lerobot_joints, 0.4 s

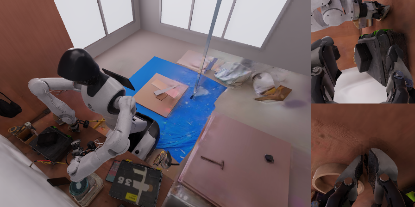R joints -141 72 97 -130 -43 -5 24, 233 -253 12, 2 -6 -100, 82 57 -1, 7. L joints -16 -58 34 -75 95 22 78, 351 39 248, -55 -76 -35, 13 33 -93, 65. Camera 473 769 1278, -55 -34 -76, -53 85 0
{"right_j1.pos": -141.0, "right_j2.pos": 72.3, "right_j3.pos": 96.8, "right_j4.pos": -129.8, "right_j5.pos": -43.4, "right_j6.pos": -5.0, "right_j7.pos": 23.8, "right_grip.pos": 6, "left_j1.pos": -16.2, "left_j2.pos": -58.5, "left_j3.pos": 34.1, "left_j4.pos": -75.3, "left_j5.pos": 95.0, "left_j6.pos": 22.4, "left_j7.pos": 77.6, "left_grip.pos": 54}

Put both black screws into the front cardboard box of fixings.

{"right_j1.pos": -138.4, "right_j2.pos": 72.1, "right_j3.pos": 96.7, "right_j4.pos": -131.3, "right_j5.pos": -42.8, "right_j6.pos": -6.1, "right_j7.pos": 23.4, "right_grip.pos": 0, "left_j1.pos": -16.2, "left_j2.pos": -58.5, "left_j3.pos": 34.1, "left_j4.pos": -75.3, "left_j5.pos": 95.0, "left_j6.pos": 22.4, "left_j7.pos": 77.6, "left_grip.pos": 55}
